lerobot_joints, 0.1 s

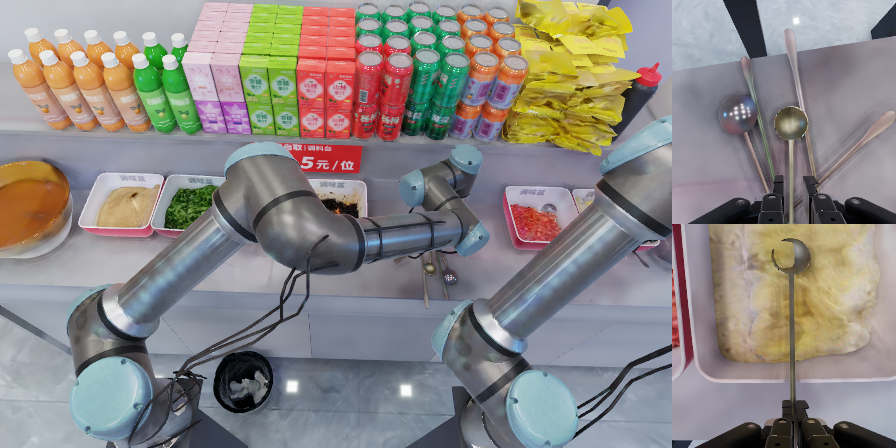R joints 36 -55 93 -122 -97 127, 451 -797 121, -16 0 -99, 0 -100 0, 5. L joints 29 -33 60 -113 -95 -51, 479 -288 65, -11 2 -99, 17 99 0, 19. Camera -132 1 1052, 56 -1 -83, 2 -100 3
{"right_j1.pos": 36.0, "right_j2.pos": -55.2, "right_j3.pos": 93.0, "right_j4.pos": -122.5, "right_j5.pos": -97.2, "right_j6.pos": 126.7, "right_grip.pos": 6, "left_j1.pos": 28.9, "left_j2.pos": -32.8, "left_j3.pos": 59.5, "left_j4.pos": -113.1, "left_j5.pos": -94.8, "left_j6.pos": -51.2, "left_grip.pos": 21}

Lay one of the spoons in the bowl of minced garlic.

{"right_j1.pos": 36.0, "right_j2.pos": -55.2, "right_j3.pos": 93.0, "right_j4.pos": -122.5, "right_j5.pos": -97.2, "right_j6.pos": 126.7, "right_grip.pos": 0, "left_j1.pos": 28.7, "left_j2.pos": -31.8, "left_j3.pos": 60.8, "left_j4.pos": -115.3, "left_j5.pos": -94.8, "left_j6.pos": -51.4, "left_grip.pos": 22}
